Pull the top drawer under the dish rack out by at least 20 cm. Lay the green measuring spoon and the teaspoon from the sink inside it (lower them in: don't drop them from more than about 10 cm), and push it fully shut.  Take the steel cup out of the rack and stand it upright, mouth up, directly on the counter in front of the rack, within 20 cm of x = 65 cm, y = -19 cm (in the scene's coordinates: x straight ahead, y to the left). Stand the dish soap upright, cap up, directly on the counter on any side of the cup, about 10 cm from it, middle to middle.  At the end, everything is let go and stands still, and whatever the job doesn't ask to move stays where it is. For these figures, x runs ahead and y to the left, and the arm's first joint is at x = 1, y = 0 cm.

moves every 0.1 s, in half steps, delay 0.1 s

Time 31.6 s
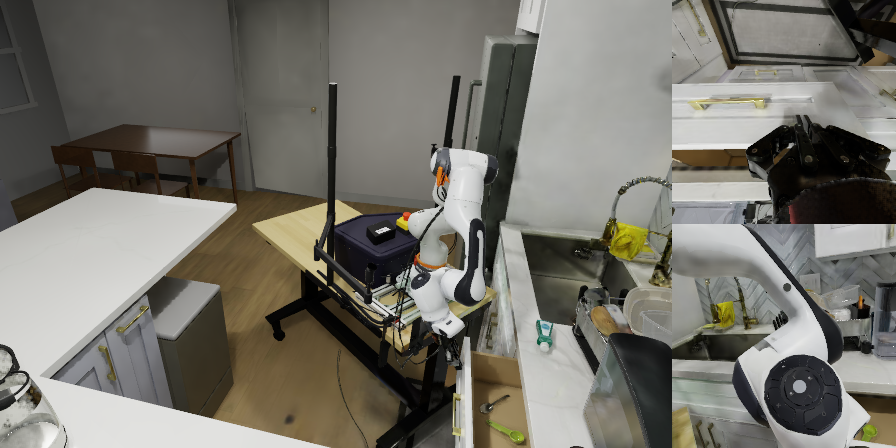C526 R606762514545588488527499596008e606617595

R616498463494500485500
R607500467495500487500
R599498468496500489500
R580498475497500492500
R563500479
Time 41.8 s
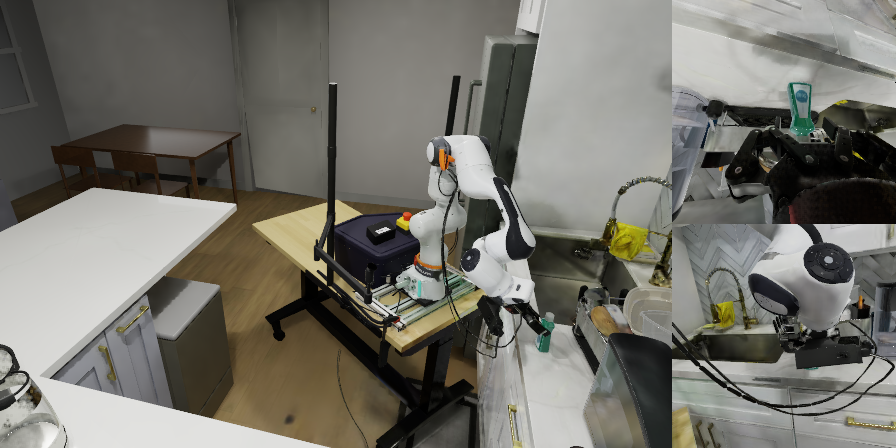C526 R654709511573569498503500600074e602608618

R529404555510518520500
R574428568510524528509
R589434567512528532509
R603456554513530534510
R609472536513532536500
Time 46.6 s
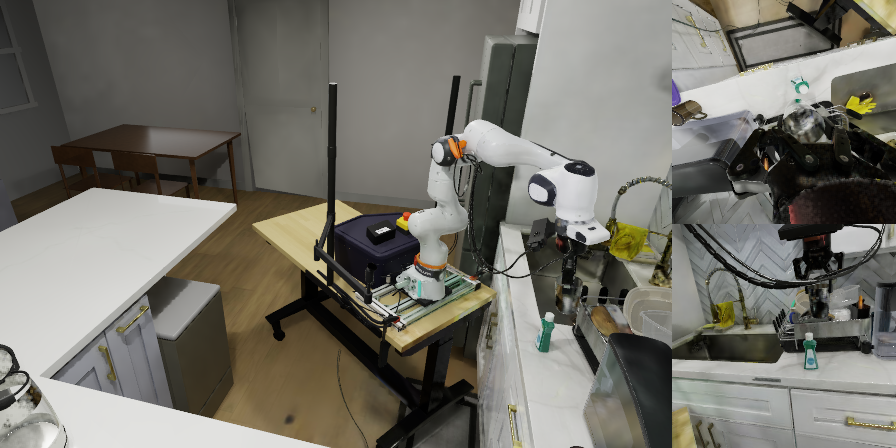C526 R658676496511599497548497588067e609610613

R489580429503500514490
R501606463503500514490
R506616481502502510490
R506618498500502506490
R503614497500500504490
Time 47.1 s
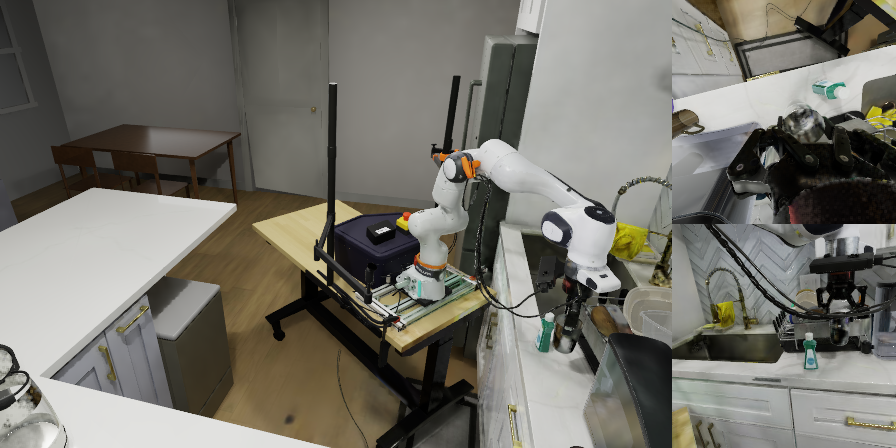C526 R658704487501600501548499587067e615617597

R500586500
R501562497
R498528501
R496512501
hold
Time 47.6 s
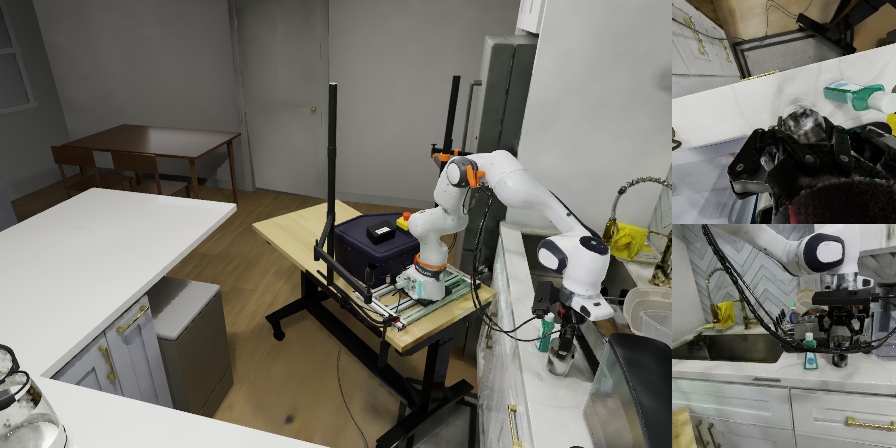C526 R657718486500600501548499588067e617619594

hold
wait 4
R501502502500500500520
R501502502500500500520
R501502502500500500520
R502498499498500501513
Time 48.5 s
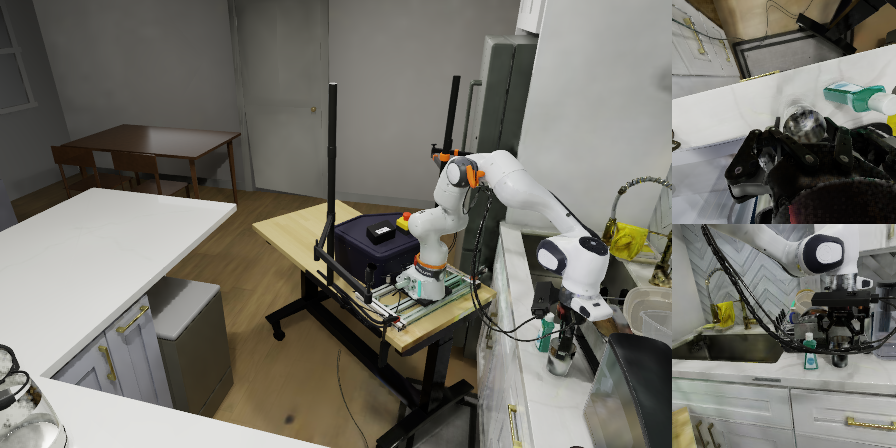C526 R657719487500600501548499588084e616619595

R500472500
R498452501
R487410505
R477384508
R476400509
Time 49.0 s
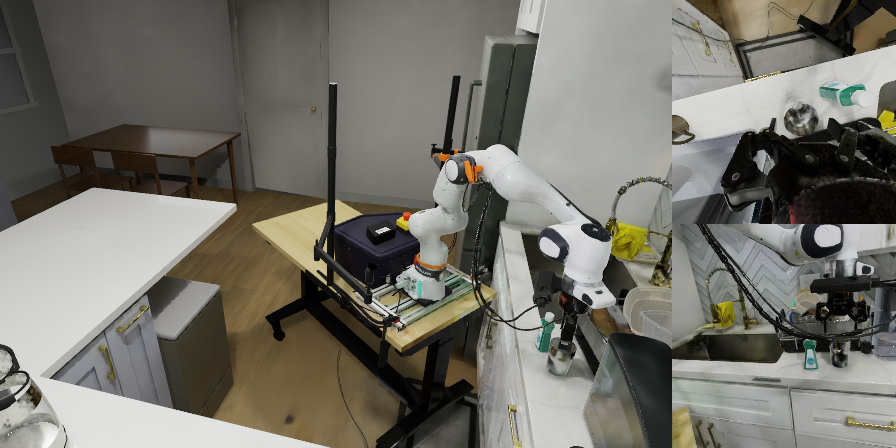C526 R655703487500600499548501587087e615617597

R477434508
R490486502
R496498500
hold
hold
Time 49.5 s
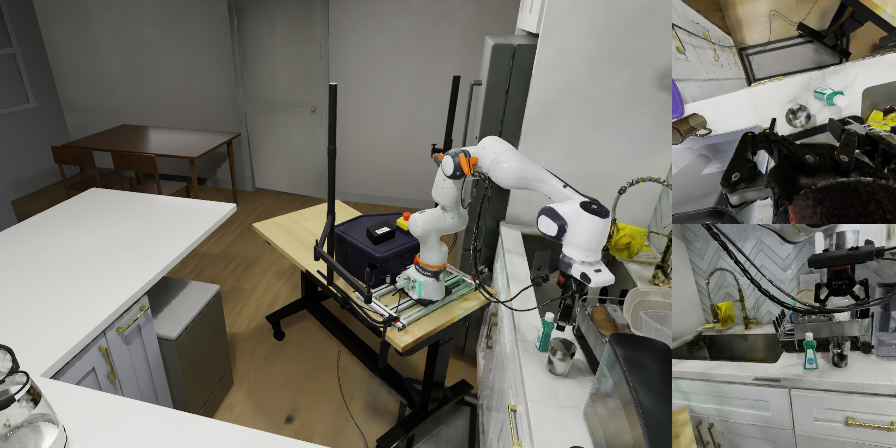C526 R652695488499600500548500587087e613615601

hold
hold
hold
hold
hold
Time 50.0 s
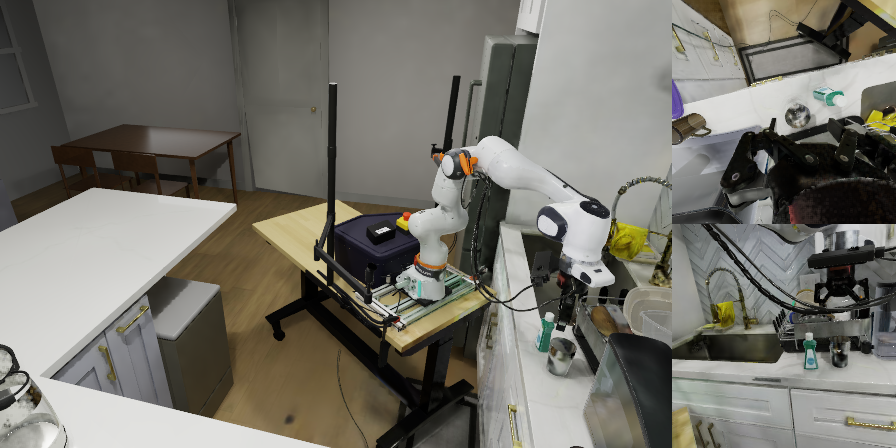C526 R653695488499600500548500588087e613615601

hold
hold
hold
hold
hold
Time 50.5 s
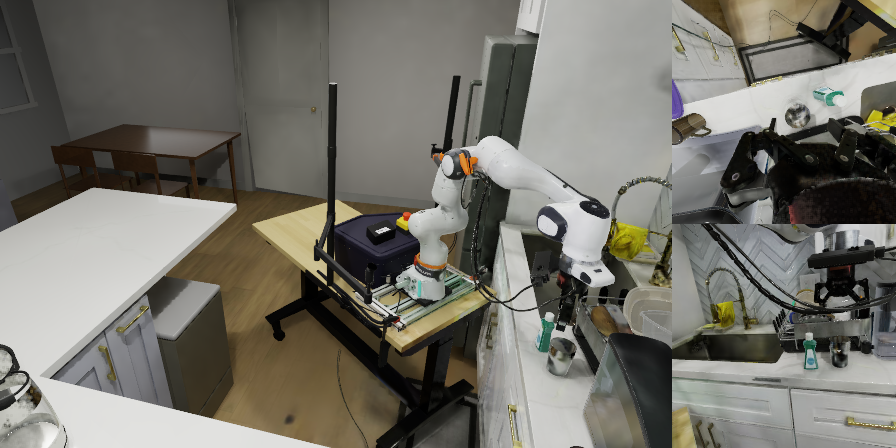C526 R653695488500600500548500588087e613615601

done
